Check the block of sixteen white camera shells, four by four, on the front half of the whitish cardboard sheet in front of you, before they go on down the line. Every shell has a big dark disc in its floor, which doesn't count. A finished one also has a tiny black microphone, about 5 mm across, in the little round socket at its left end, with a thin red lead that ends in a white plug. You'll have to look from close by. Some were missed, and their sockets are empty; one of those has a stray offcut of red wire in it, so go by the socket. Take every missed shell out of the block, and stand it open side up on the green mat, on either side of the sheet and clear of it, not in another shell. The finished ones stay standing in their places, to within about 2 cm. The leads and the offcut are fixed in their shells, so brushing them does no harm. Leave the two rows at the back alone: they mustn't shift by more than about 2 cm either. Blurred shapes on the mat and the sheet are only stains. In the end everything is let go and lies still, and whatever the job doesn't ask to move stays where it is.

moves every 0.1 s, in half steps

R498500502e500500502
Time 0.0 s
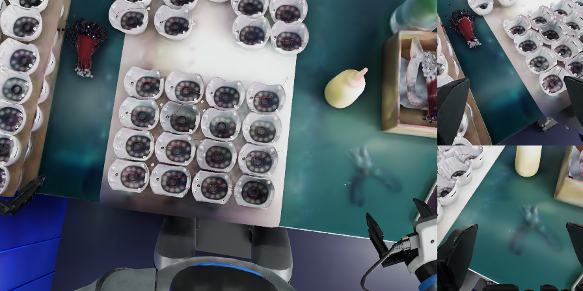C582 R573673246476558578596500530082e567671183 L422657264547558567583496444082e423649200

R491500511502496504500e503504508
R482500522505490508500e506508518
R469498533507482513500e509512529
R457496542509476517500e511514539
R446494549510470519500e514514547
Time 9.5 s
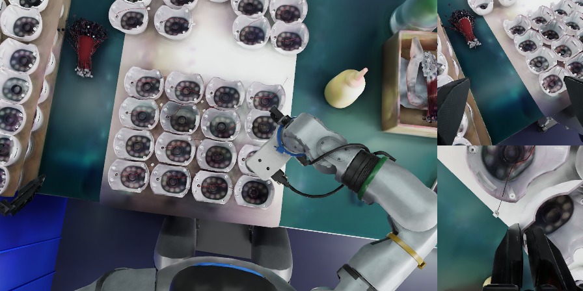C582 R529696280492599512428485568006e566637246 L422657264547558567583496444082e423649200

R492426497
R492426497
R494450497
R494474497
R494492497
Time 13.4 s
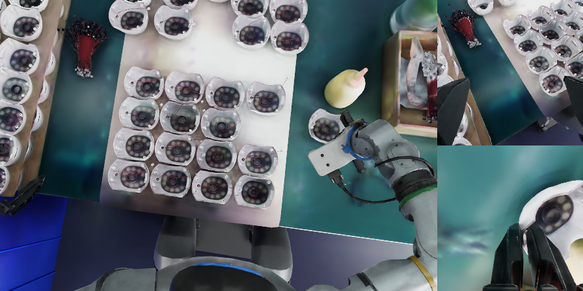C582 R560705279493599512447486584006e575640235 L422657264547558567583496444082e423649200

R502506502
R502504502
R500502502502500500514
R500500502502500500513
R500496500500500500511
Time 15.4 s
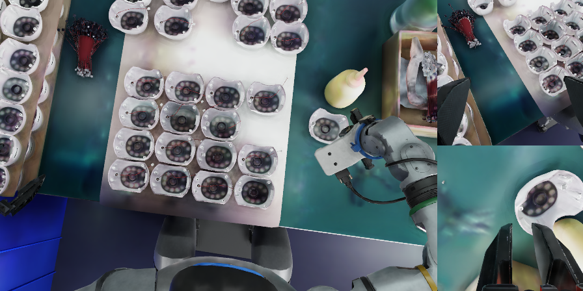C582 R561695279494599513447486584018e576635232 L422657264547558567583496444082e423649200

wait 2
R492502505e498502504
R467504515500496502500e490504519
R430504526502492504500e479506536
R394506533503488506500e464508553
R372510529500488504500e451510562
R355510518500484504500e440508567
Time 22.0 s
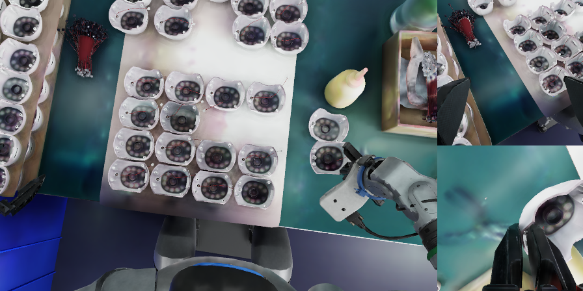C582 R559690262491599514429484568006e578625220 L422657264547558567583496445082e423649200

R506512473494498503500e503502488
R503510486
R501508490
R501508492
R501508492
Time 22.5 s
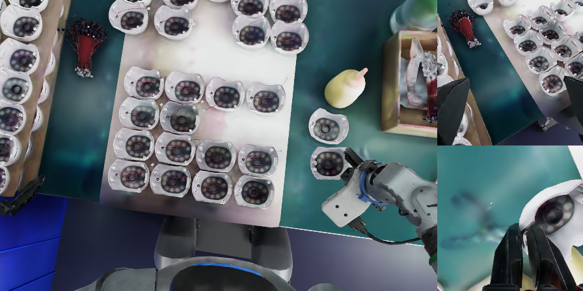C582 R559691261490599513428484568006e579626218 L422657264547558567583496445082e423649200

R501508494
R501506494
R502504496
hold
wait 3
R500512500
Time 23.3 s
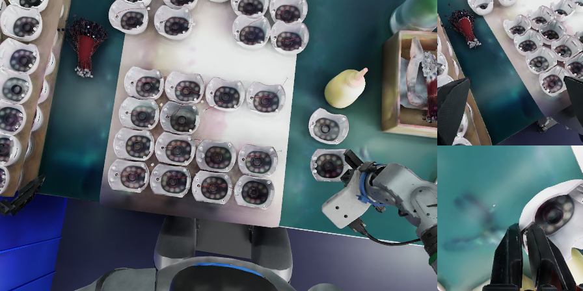C582 R559692260490599511428485568006e579626218 L422657264547558567583496445082e423649200

R500524500500498500500
R502522502
R502520504
R502524504
R502530502
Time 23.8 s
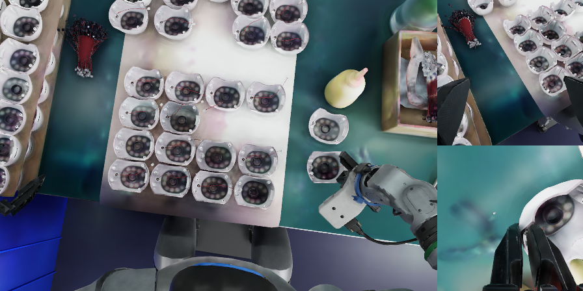C582 R559697259489599510427485567006e579627221 L422657264547558567583496445082e423649200

R502530502
R502528504
R502530504
R504526504
R504522504
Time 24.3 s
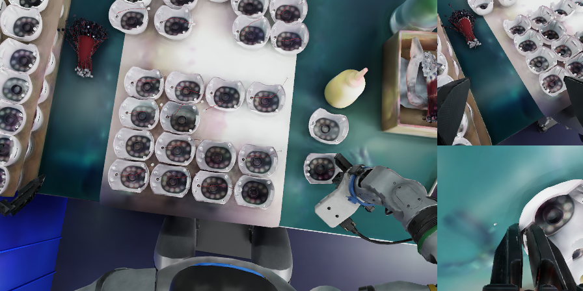C582 R559704259489599510427485567006e578629224 L422657264547558567583496445082e423649200

R504514504
R502510502
R504506502
R502504500
R502502500500500500514
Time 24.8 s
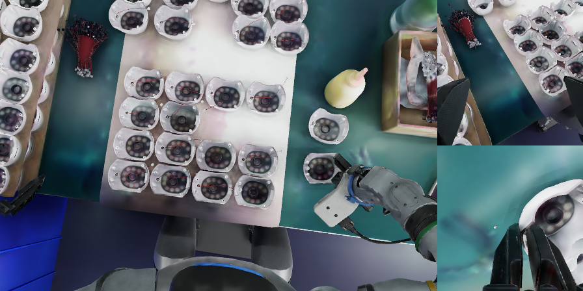C582 R559706260489599511427485567008e578630225 L422657264547558567583496445082e423649200

R502500500500500500513
R504496500500500500509
R504490498
R504476498
R506464497
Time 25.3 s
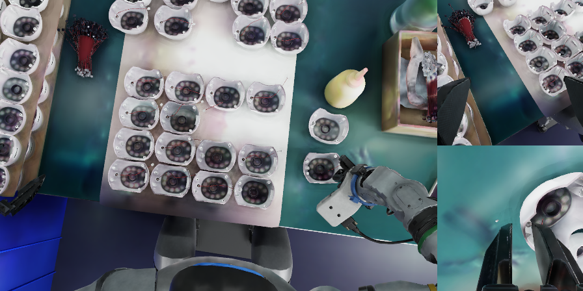C582 R560704260490599512428484567018e578629224 L422657264547558567583496445082e423649200

R502450496
R496438496
R492456497
R492480497
R492496497
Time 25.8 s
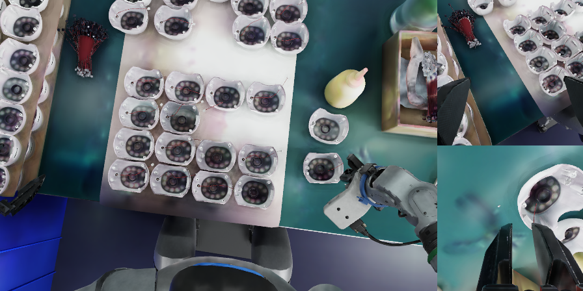C582 R561695259491599512427485567018e579626219 L422657264547558567583496445082e423649200

R494496501
R494496501
R496496502
R496496502
hold
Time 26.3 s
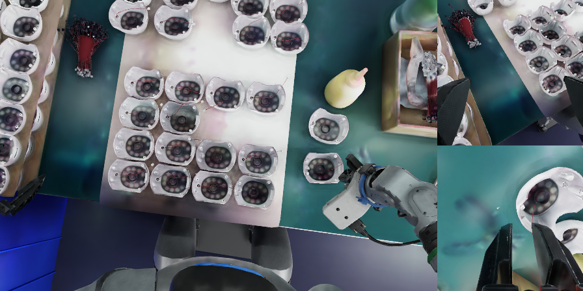C582 R561695259490599511427485567018e579626219 L422657264547558567583496445082e423649200

hold
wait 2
R496500504e500500504
R487500513502500500500e497500512
R472498528504500500500e494500525
R459498542508502501500e489500537
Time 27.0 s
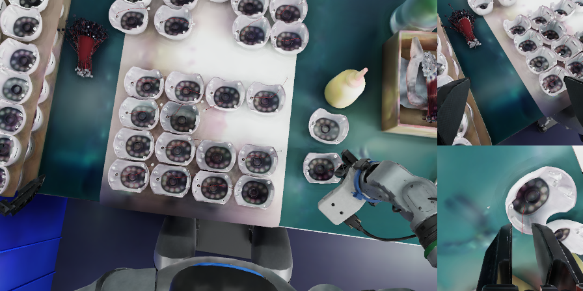C582 R557695262490599513427484566018e578626222 L422657264547558567583496445082e423649200

R442494551510502501500e484500548
R428494554510504503500e479502556
R412494556510504505500e471504563
R406494548508504505500e463506565
R399496537506506503500e457506566
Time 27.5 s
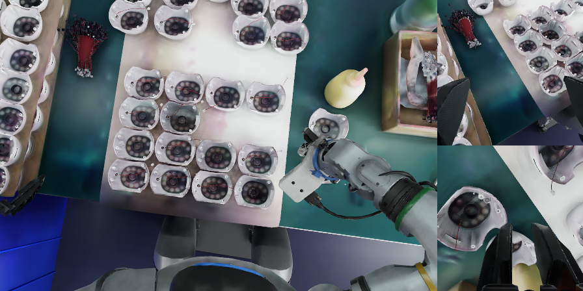C582 R539694272487598518427478564018e572627236 L422657264547558567583496445082e423649200

R396498525504506504500e451508564
R397500511502506502500e445510561
R403500498500506502500e442510553
R411500488498506500500e440510547
R422502479498506498500e441512539
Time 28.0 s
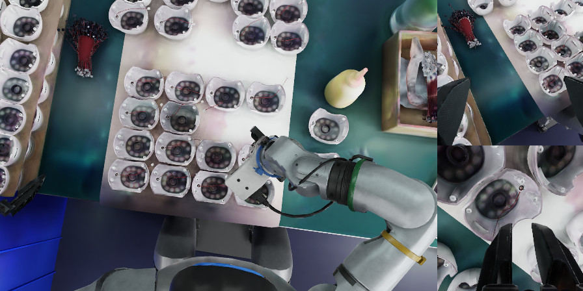C582 R516696271486598515428479566018e559630249 L422657264547558567583496445082e423649200

R433504472496506496500e443512533
R447502470497506494500e450512526
R460502473497504494500e458508520
R472500480e469506513
R485498489500502498500e480502506
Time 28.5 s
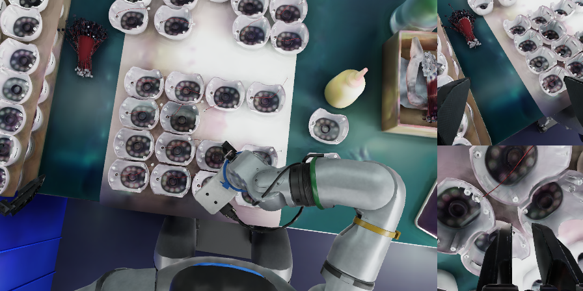C582 R506698264490599511428485568018e549632254 L422657264547558567583496445082e423649200

R492496499e492500503
R496496504
R497496506
R499496506
R499496506
R498496504
R500498504
hold
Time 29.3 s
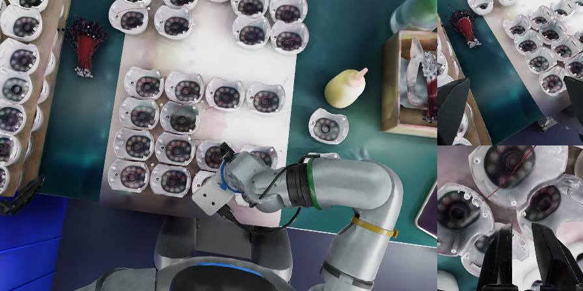C582 R505697264490599511429485569018e548633254 L422657264547558567583496445082e423649200

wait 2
R500508502502496498500
R498516502502494498500
R498522502502494498500
R498526502
R498526502
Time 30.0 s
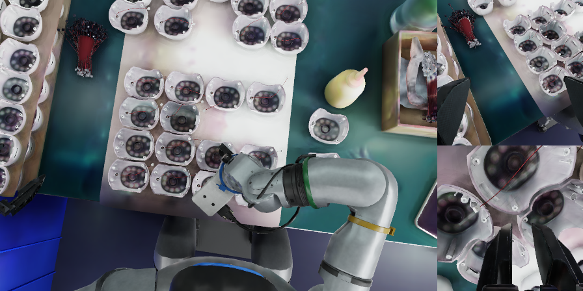C582 R505700264490599512427485566018e547634255 L422657264547558567583496445082e423649200

R498526502
R498522502
R500520504
R500516502
R500514500
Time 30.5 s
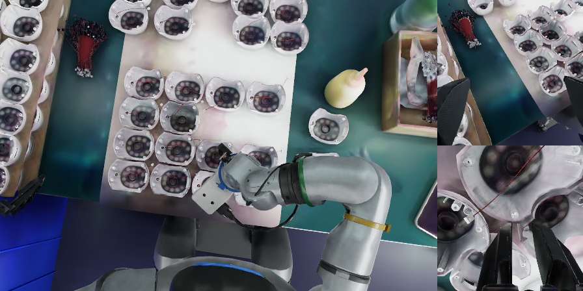C582 R504704265490599512427485566018e546637255 L422657264547558567583496445082e423649200

R500510498498500500495
R500508500498500500495
R500504500500500500492
R500504498500498500493
R502496498500498500495
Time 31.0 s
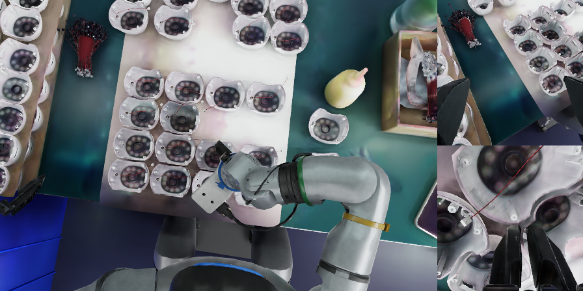C582 R504704265490599512427484567006e546637255 L422657264547558567583496445082e423649200

R500490498500498500495
R500468498500500500495
R498448496
R498432496
R499430492496500500505
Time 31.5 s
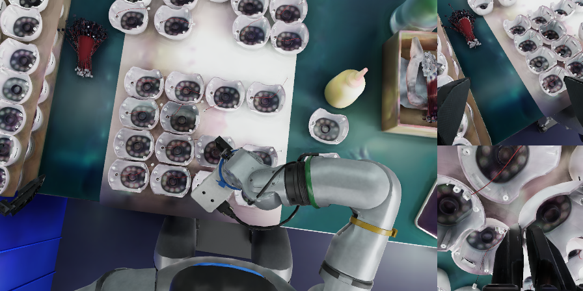C582 R505695266490599514427483566005e548632254 L422657264547558567583496445082e423649200

R497454492
R497480492
R497496492
R497498494
R498498496
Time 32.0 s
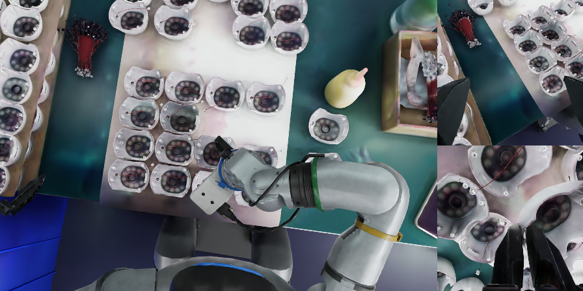C582 R504691265490599512426484566005e549628253 L422657264547558567583496445082e423649200

hold
hold
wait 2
R502500504e504500500
R513500515500504502500e512498495
R529500530502510504500e525498490
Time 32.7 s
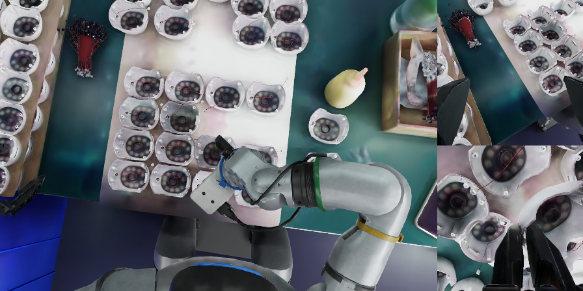C582 R505691266489599512427484567005e550628252 L422657264547558567583496445082e423649200

R550502546502516504500e539496485
R567502557502520504500e548498478
R588502563504522504500e556498471
R610502561504524502500e561498463
R629504551504524500500e562498455
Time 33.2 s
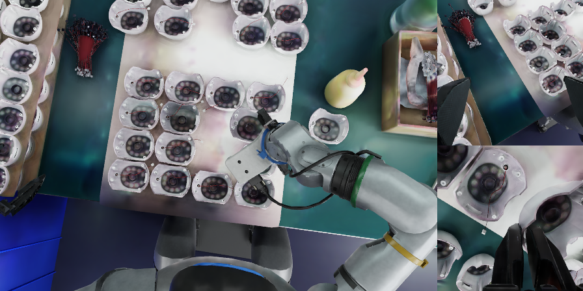C582 R523690278488598517441480578005e562627246 L422657264547558567583496445082e423649200

R646506538502526498500e562498447
R658508519502526498500e559498441
R664510498500526496500e553500435
R663510476496524496500e547500434
R653512459494522497500e539502434
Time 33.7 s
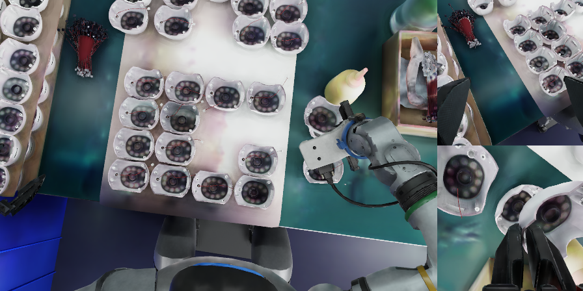C582 R557690280493598520459479589005e574626232 L422657264547558567583496445082e423649200

R640512444492520497500e531502437
R621514435490518497500e523504444
R597514436490516497500e518504452
R573512442492512497500e511502463
R547510460494508499500e506500475
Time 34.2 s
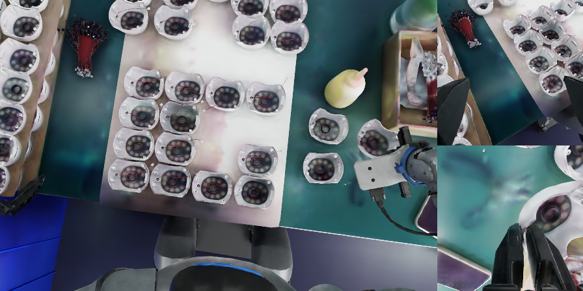C582 R579691269496599516470483594005e578627221 L422657264547558567583496445082e423649200

R524508476496504498500e503500490
R509506489
R507506491
R503506494
R504506496
R504506496
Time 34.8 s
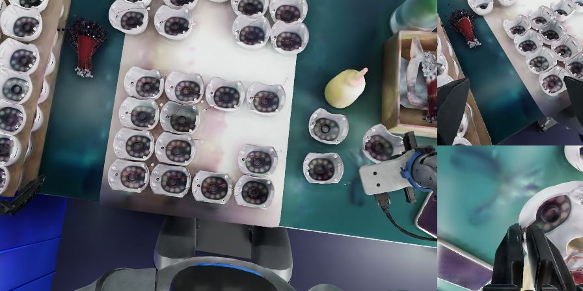C582 R580691267497599516471484594005e579626220 L422657264547558567583496445082e423649200

R504504496
R504504496
R502502498
hold
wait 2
R500512500
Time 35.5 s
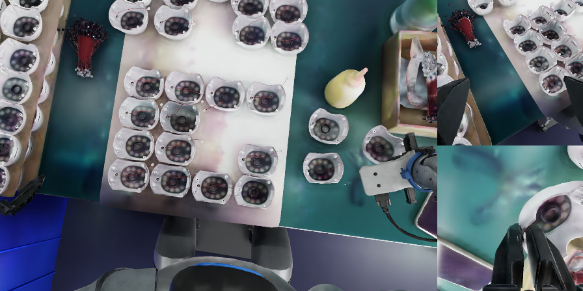C582 R581692266497599515471484594005e579627220 L422657264547558567583496445082e423649200

R500524500
R500522500
R502522502
R502524502
R502530502
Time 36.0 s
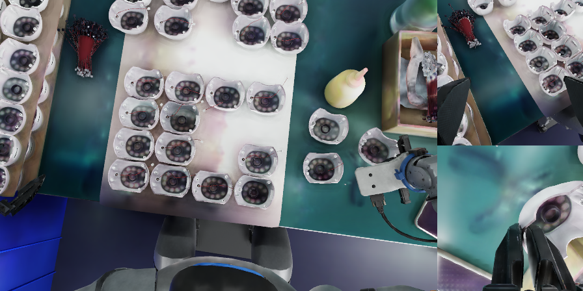C582 R580698266496599515471485594005e579628222 L422657264547558567583496445082e423649200

R502530502
R502530502
R502530502
R502524502
R504520502
